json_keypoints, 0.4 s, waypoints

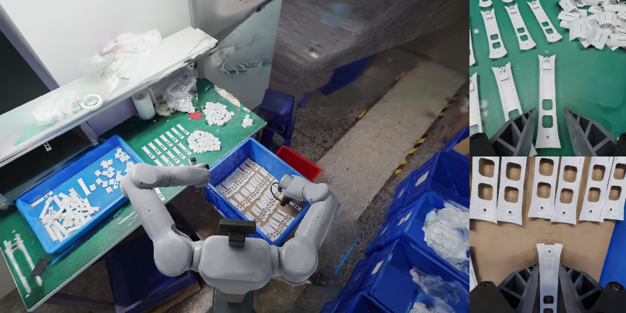R 451 -302 115, 8 -18 -98, 79 -58 17, 18. L 520 254 308, 57 29 -77, 45 -90 0, 29. Camera -178 4 1506, 56 2 -83, 6 -100 1
{"right": {"points": [441.2, -280.4, 232.4, 436.2, -290.8, 111.4, 466.1, -312.7, 117.9]}, "left": {"points": [451.3, 219.4, 400.5, 530.8, 231.6, 308.1, 508.9, 275.7, 308.2]}}

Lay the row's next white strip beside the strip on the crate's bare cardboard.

{"right": {"points": [440.8, -278.8, 239.9, 424.8, -281.1, 116.7, 476.5, -319.0, 127.8]}, "left": {"points": [451.2, 220.0, 400.2, 524.2, 245.3, 307.8, 515.3, 263.2, 307.9]}}
